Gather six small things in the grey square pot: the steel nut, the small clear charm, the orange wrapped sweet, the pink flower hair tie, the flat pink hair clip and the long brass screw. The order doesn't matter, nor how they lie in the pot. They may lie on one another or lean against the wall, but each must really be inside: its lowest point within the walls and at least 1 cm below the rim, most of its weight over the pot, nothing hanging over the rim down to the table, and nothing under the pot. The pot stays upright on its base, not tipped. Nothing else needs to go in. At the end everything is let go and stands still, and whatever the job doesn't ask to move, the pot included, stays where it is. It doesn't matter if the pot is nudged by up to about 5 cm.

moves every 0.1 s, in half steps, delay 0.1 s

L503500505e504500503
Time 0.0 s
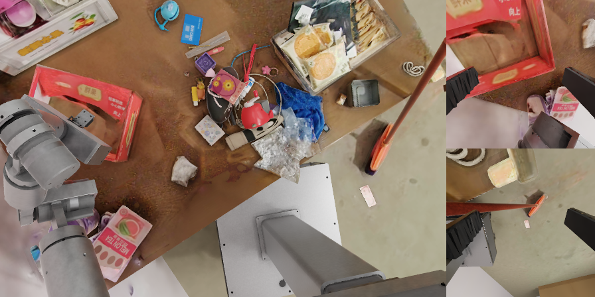C585 R699723302500600497598500518096e716705252 L437693259501600495583497444096e413680222

L515504519501504494500e511502508
L532508540502508488500e522502516
L545510558503510484500e532502526
L557512572503512480500e543502532
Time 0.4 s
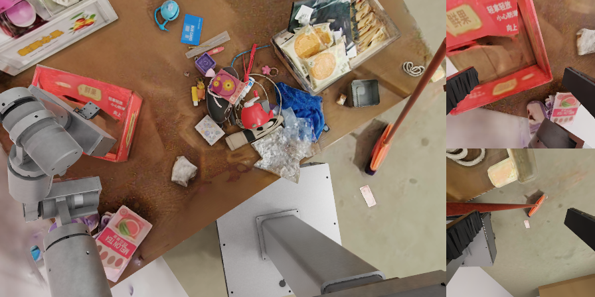C585 R699723302500600497598500518096e716705252 L443695267508600496579491440096e417681225

L565514584504516478500e551500537
L571516595506518479500e558498540
L578518602510520479500e566494543
L582522605511522482500e572492542
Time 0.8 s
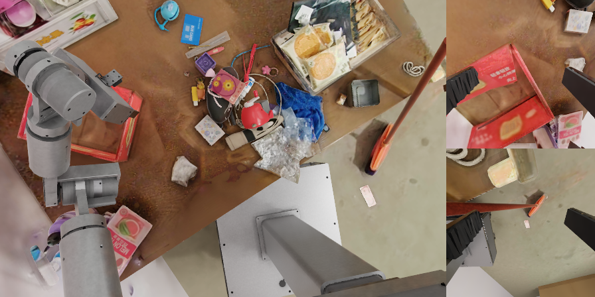C585 R699723302500600497598500518096e716705252 L458699288524597499568482429096e429680234

L584526605511524484500e576488543
L585530599511526486500e576484541
L586534593512528490500e579480540
L583538585513528496500e578478533
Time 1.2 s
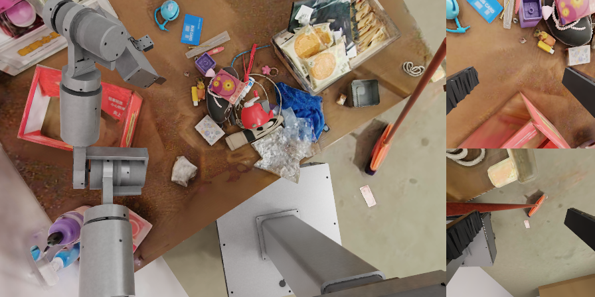C585 R699723302500600497598500518096e716705252 L476706311534594502550483415096e446677242

L579538574514528498500e574476529
L575538561512530500500e571476526
L571538550512530504500e567474523
L562534541511528506500e560476516
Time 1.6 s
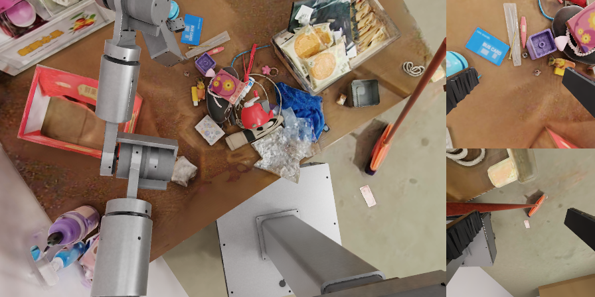C585 R699723302500600497598500518096e716705252 L492715326533594504530493405096e461672248

L554530529509526506500e551478513
L543524521508520503500e541482509
L530516513506514503500e529486507
L519508505502510502500e517490505
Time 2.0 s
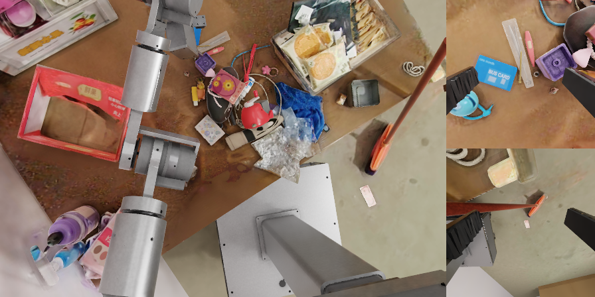C585 R699723302500600497598500518096e716705252 L501721331531595504515500401096e470668250

L508502501e508494503
hold
hold
hold
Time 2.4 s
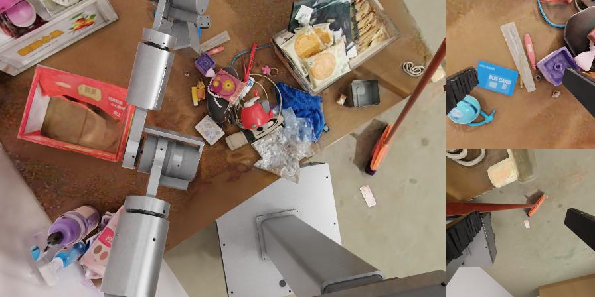C585 R699723302500600497598500518096e716705252 L502721331530595503513500401096e471667251

hold
L500512500500500500460
L500524500500500500460
L500528498500500500460
L502528498500500500460
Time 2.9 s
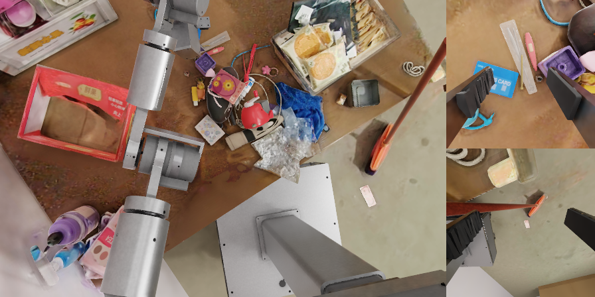C585 R699723302500600497598500518096e716705252 L503725331531595504513500401040e471668250

L502528498500500500481
L500518500500500500494
L500518500
L500524498
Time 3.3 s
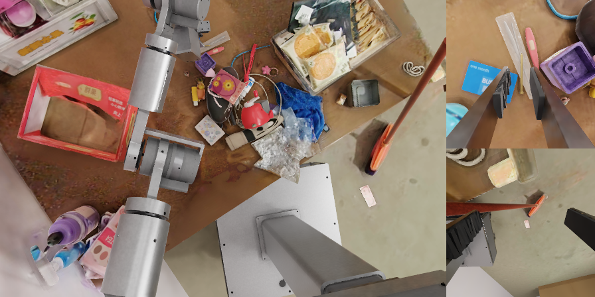C585 R699723302500600497598500518096e716705252 L503730331531595504513500401021e471670249

L500528498
L500528498
L500526498
L500518500
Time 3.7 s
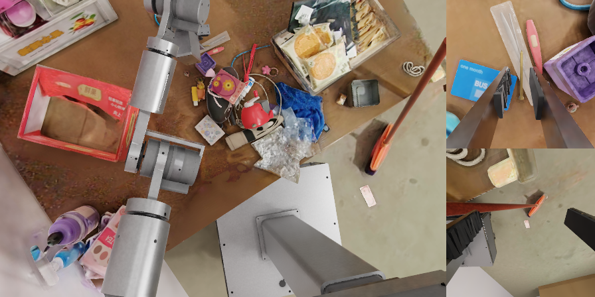C585 R699723302500600497598500518096e716705252 L503736331531595504513500401021e472671248

L500512500
L500512500
L500510498
L500508498
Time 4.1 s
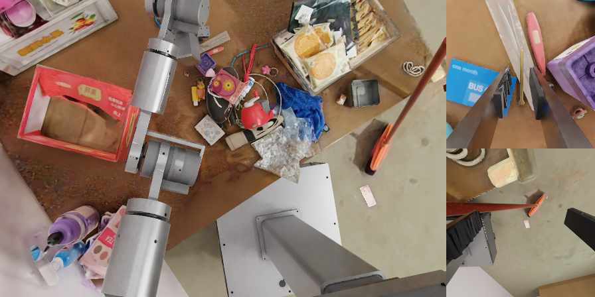C585 R699723302500600497598500518096e716705252 L503738331531595504513500401021e472671248

L500506500500500500480
L500502500500500500480
hold
hold
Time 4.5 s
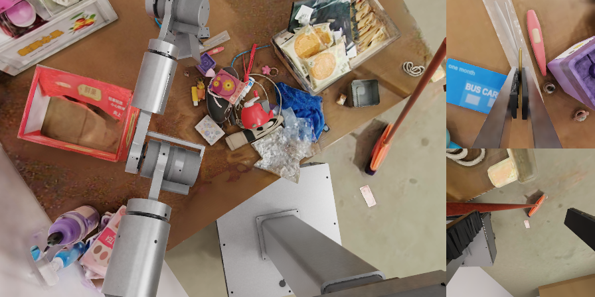C585 R699723302500600497598500518096e716705252 L503739331531595504513500401004e472671248

hold
L500488500
L500476500
L500472500
L500472500
L500474502
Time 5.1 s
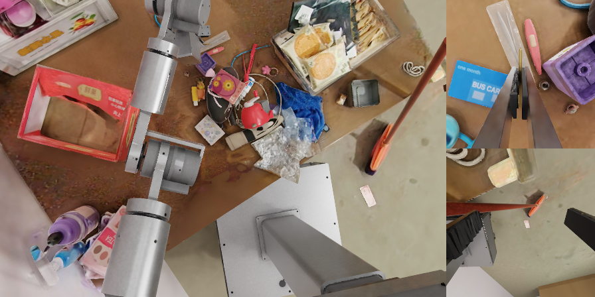C585 R699723302500600497598500518096e716705252 L503733331530595504513500401004e472671248

L500474502
L500472500
L500472500
L500482502
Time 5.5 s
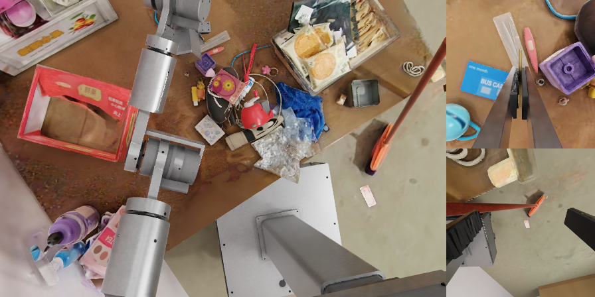C585 R699723302500600497598500518096e716705252 L503727331530595504513500401004e472670249

L500494502
hold
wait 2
L502500500e500500500
L505496505502496502497e502498500
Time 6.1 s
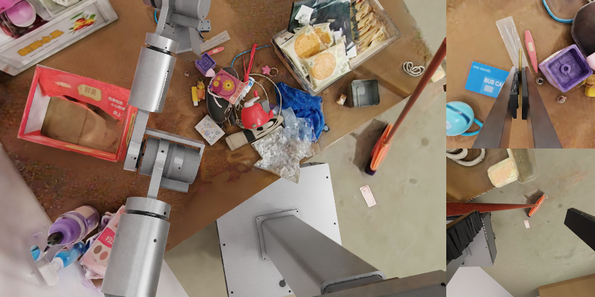C585 R699723302500600497598500518096e716705252 L503727331531595504513500401003e472669250

L511492510504494503497e506496501
L518488515504492503497e510492504
L525484518505490505497e512488504
L531480521507490507497e513488504
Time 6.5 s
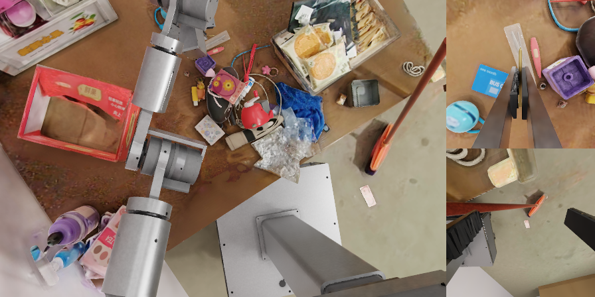C585 R699723302500600497598500518096e716705252 L506724334527596509520504402004e473668250

L538476525509486506497e517486505
L544472528511484506497e517486505
L552470527511484506497e521482506
L558466528513484504497e523480506
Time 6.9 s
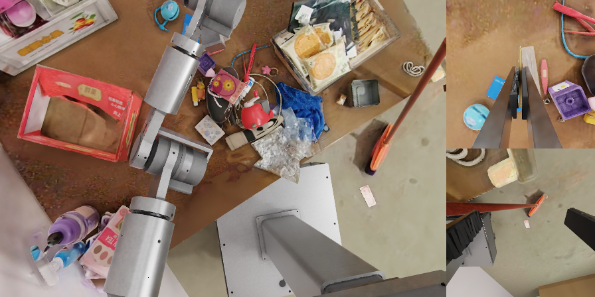C585 R699723302500600497598500518096e716705252 L516718340521596520531512406004e477665251

L567464525514482502497e526482504
L575462523516482501497e528480505
L582460520518484499497e528480503
L587460515516482499497e532476503
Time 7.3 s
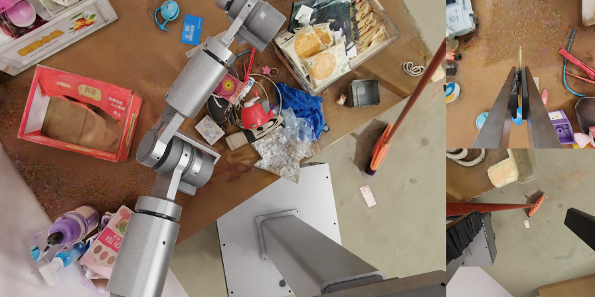C585 R699723302500600497598500518096e716705252 L532710346517592534545524414004e483661251

L596460510517482497497e534474502
L601462505517484493497e535478500
L604466497518486491497e533480497
L610468488518488489497e535478498
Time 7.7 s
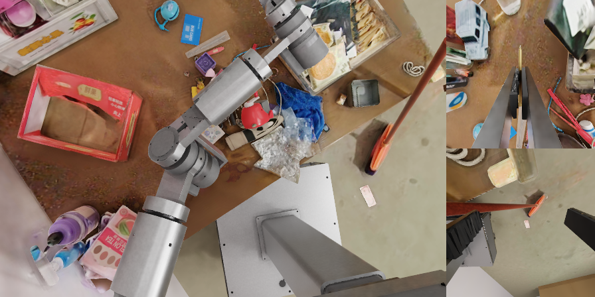C585 R699723302500600497598500518096e716705252 L555701347516586549558532425004e490656252

L611472480516488487497e535478496
L612478474514490486497e537476494
L611486468513492486497e539476494
L608492459511494486497e538478492
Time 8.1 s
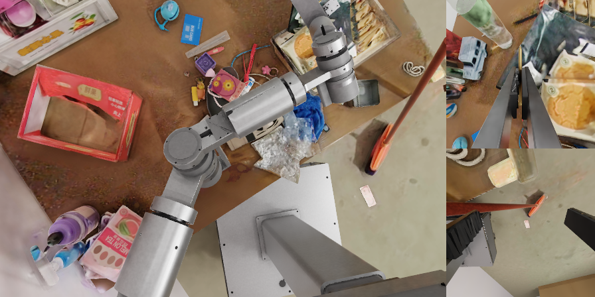C585 R699723302500600497598500518096e716705252 L580696342521577560568532434004e498651250

L605498453509494483497e536482492
L600508450507496483497e534484490
L592514446505498483497e532484489
L585520443503496484497e532484489
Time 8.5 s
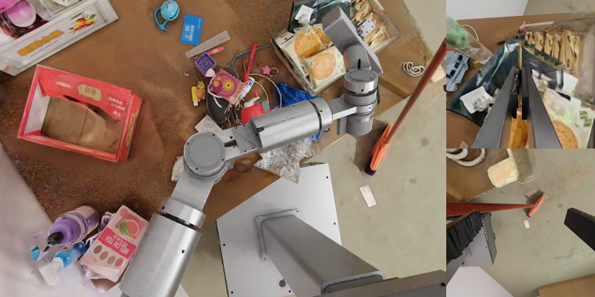C585 R699723302500600497598500518096e716705252 L602697330530570565575525438003e506647248

L575526442500498486497e535484488
L569530441500500486497e528486489
L560534443498498488497e529488487
L552536446498498488497e529488487
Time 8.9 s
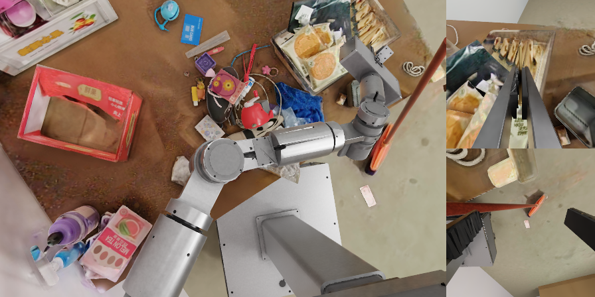C585 R699723302500600497598500518096e716705252 L618704318536567565578516440003e512644246

L543538448498498489497e524490488
L532540455495498491497e524492488
L527540458493500491497e520492489
L520538463495498493497e518494491
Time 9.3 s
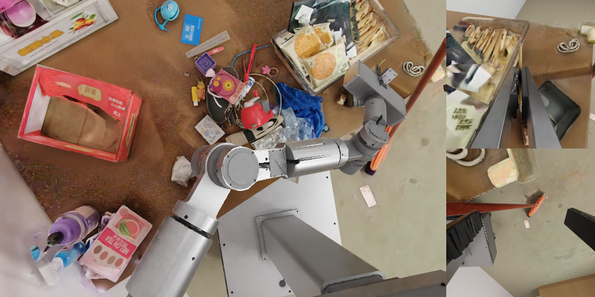C585 R699723302500600497598500518096e716705252 L626713307541566563580507440003e518642243

L515534468497498495497e520494489
L513530474495498495497e515494492
L508526479495498495497e511496494
L505520483e509498495
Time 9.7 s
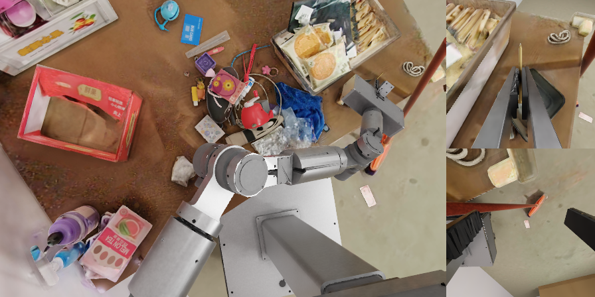C585 R699723302500600497598500518096e716705252 L629720301543567561581501442003e521641242

L502514488e507498495
L503508494498500500497e505500497
Le502500498
hold
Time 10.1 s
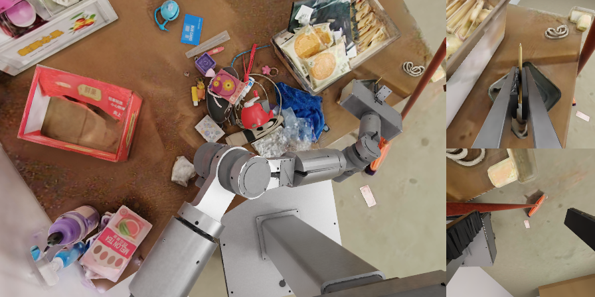C585 R699723302500600497598500518096e716705252 L629721299543567560581500442003e522641241

hold
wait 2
L500512498
L501524496
L501528494
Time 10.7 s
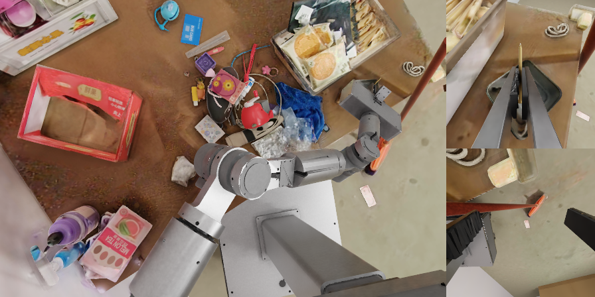C585 R699723302500600497598500518096e716705252 L629724299543567560581500442003e522643240

L501528494
L501528494e500536486
L503528494e501540484
L501530494
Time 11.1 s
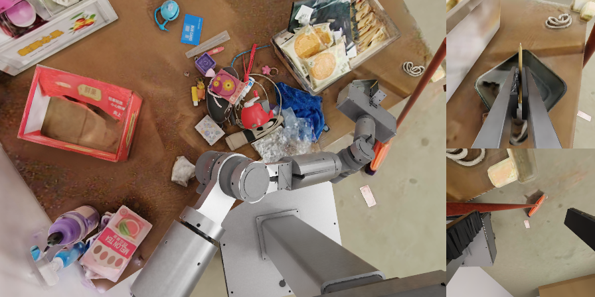C585 R699723302500600497598500518096e716705252 L630730298543567560581500442003e523648237

L501526494
L501516496
L500504498500498500518
L500500500500498500518
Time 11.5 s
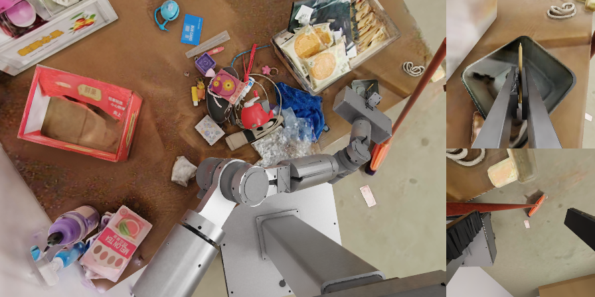C585 R699723302500600497598500518096e716705252 L630733297543567561582500442015e524652235

L500500500500500500506
hold
hold
hold
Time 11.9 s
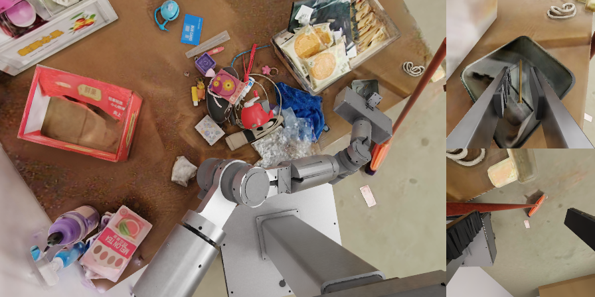C585 R699723302500600497598500518096e716705252 L630733297543567561582500442021e524652236

L498488498
L499476496
L498474498e484496513
L496474497e484500513
L497474495
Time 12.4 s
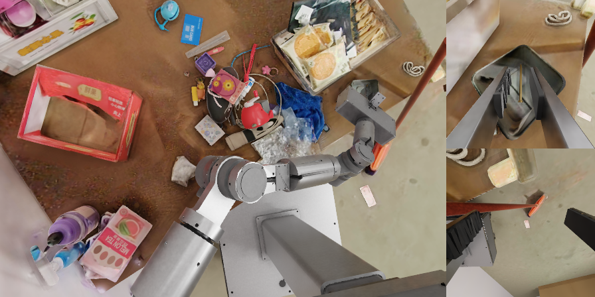C585 R699723302500600497598500518096e716705252 L629728296543567560582500442021e522650238

L498472498
L496472497
L497472495
L499484496
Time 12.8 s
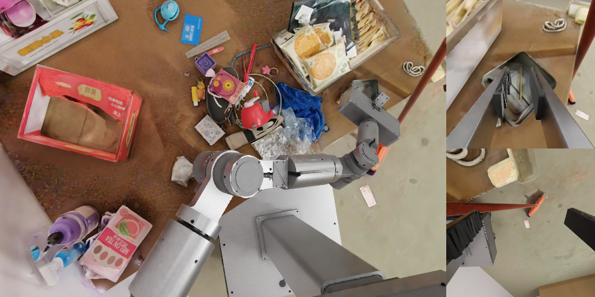C585 R699723302500600497598500518096e716705252 L629722295543567561582500442021e520647240

L500496500e494510501
Le494512499
hold
hold
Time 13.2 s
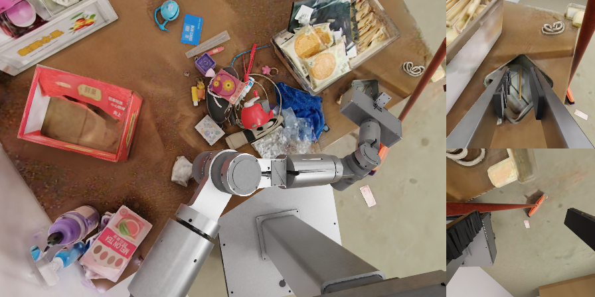C585 R699723302500600497598500518096e716705252 L629721295543567560582500442021e519648241

hold
L500498502e498502502
L497492504e493502503
L493488507501502504500e491504505
L488482510501502506500e489506504
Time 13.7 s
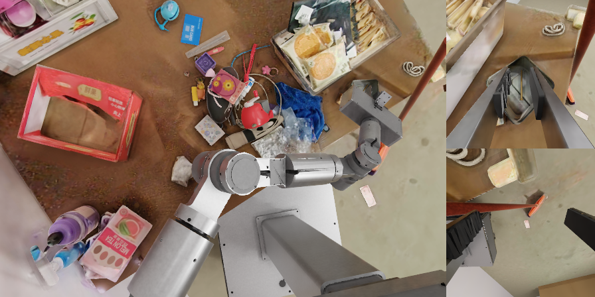C585 R699723302500600497598500518096e716705252 L628720296542567561581502441021e518648241

L484478511501502508500e487508506
L477476514500502510500e485510506
L473474518498504510500e481512507
L466472519496504512500e478512509
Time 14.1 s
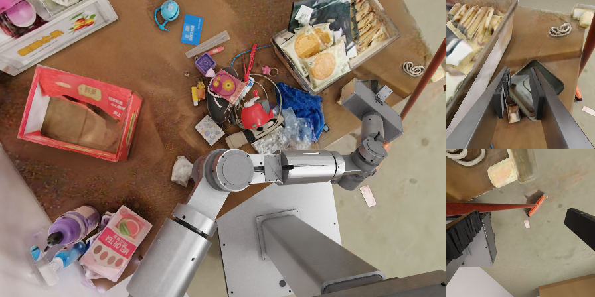C585 R699723302500600497598500518096e716705252 L623714300538570560579508440021e515650243

L460472520496504513500e481514507
L456474519495508515500e479516507
L450478520491508515500e477518506
L446480519489510514500e477518506
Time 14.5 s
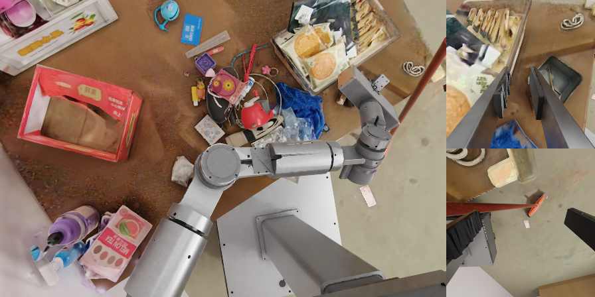C585 R699723302500600497598500518096e716705252 L613709304532577555574515435021e510653244

L442484517489512514500e475520506
L439486514489512514500e475520504
L437490512488514512500e475520504
L439494510486516510500e475520502
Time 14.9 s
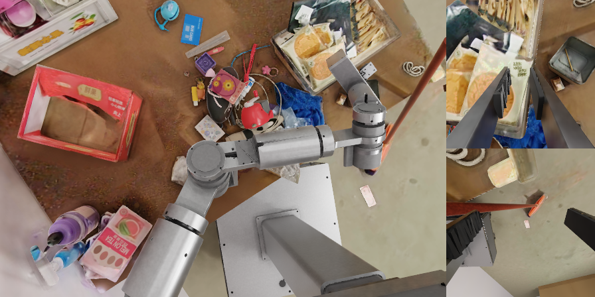C585 R699723302500600497598500518096e716705252 L599706307528585545565518426021e504657245

L440496506486516510500e478520500
L443496503488516508500e480518501
L449498502489516504500e480518501
L453500500489514504500e482516499
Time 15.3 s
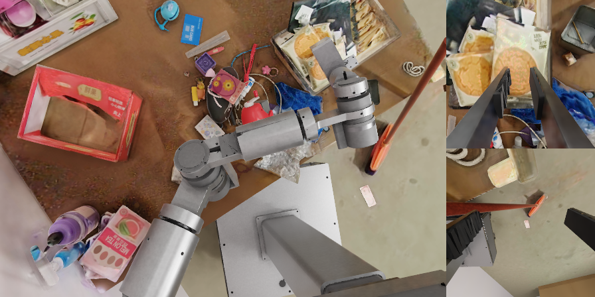C585 R699723302500600497598500518096e716705252 L586705308527590533554515417021e500661245

L460500499489512502500e486512500
L470502497492510501500e488512498
L478502498496508501500e492508499
L486502500e496504499
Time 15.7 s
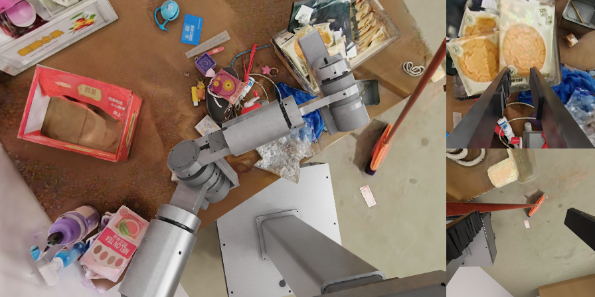C585 R699723302500600497598500518096e716705252 L579705308528593526546511412021e497664245

L494500499e498502500
hold
hold
hold
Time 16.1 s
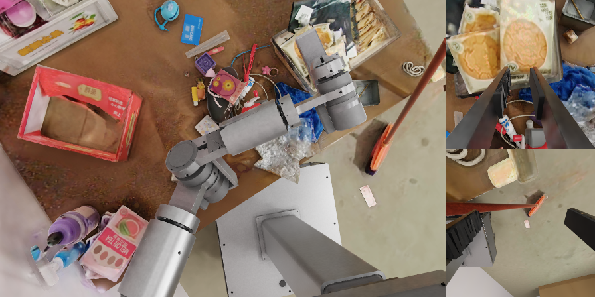C585 R699723302500600497598500518096e716705252 L579705307528593525546510412021e496665245

hold
L492500509e500500502
L468502531e493502503
L438504556e485508504
L411512572498500500500e479510503
L388526575496502501500e475514502
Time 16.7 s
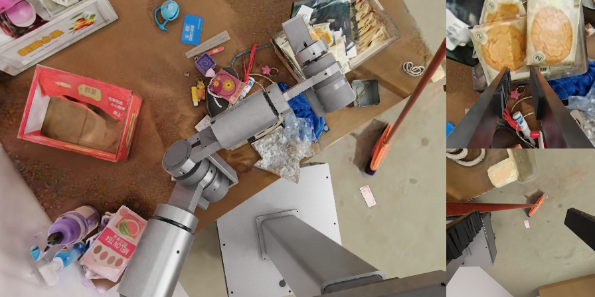C585 R699723302500600497598500518096e716705252 L566706319528593525545510412021e493666246

L373540568494504501500e471516501
L369552553492504501500e471518501
L374562536490506500500e474518500
L388566518490508500500e476518498
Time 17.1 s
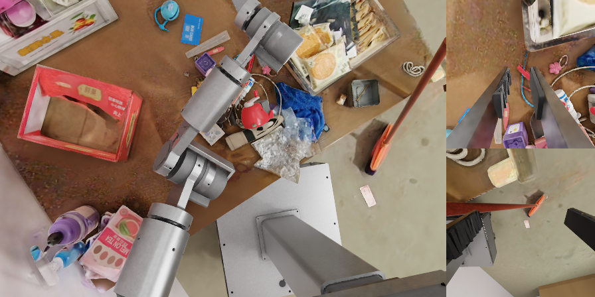C585 R699723302500600497598500518096e716705252 L537717331528594519541506409021e487669246

L408562505490508500500e480516499
L436550497490506498500e486510500
L464530496494504499500e490508498
L488510498e496504497
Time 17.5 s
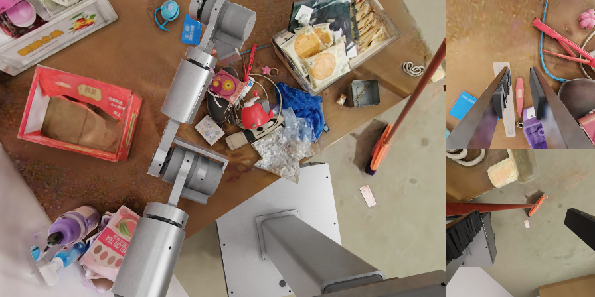C585 R699723302500600497598500518096e716705252 L522728331528595511536500407021e484672246

hold
hold
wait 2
L502512498
L504524499
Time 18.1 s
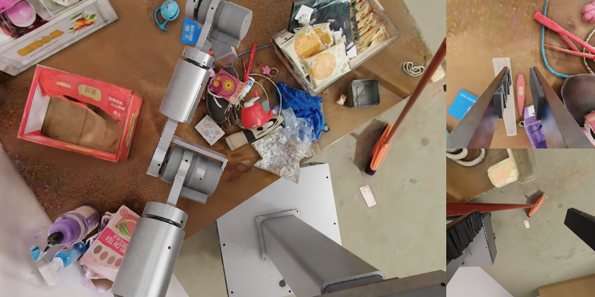C585 R699723302500600497598500518096e716705252 L522729331528595511536500407021e484672245

L505528497
L507526497500498500500
L507526497
L505526497
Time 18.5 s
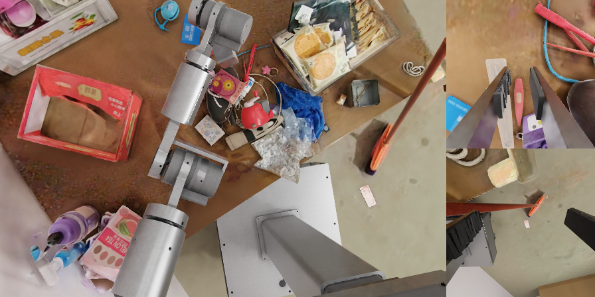C585 R699723302500600497598500518096e716705252 L523735331528595511537500407021e484674244

L504522499
L500518498
L494516497
L485510495500500500510
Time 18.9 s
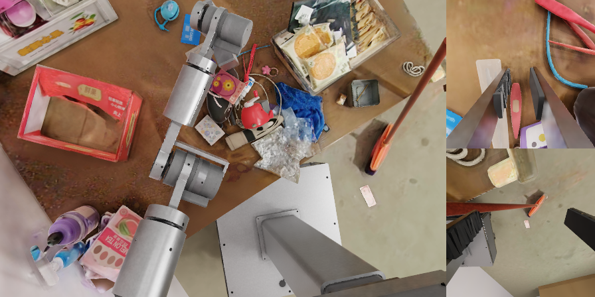C585 R699723302500600497598500518096e716705252 L523739330528595511537500407021e484675243

L476504496500500500510
L472502495
L472502495
L484502497
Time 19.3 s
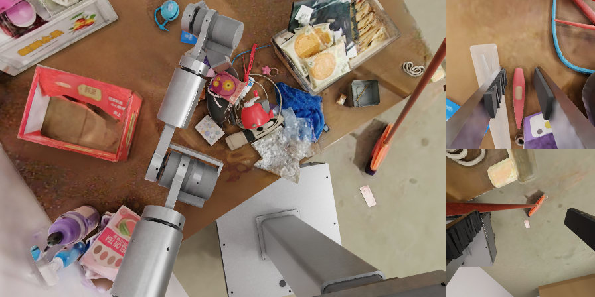C585 R699723302500600497598500518096e716705252 L518740329528595511537500407031e481677242

L492502499
L492502497
L494502497500500500469
L498502500500500500469
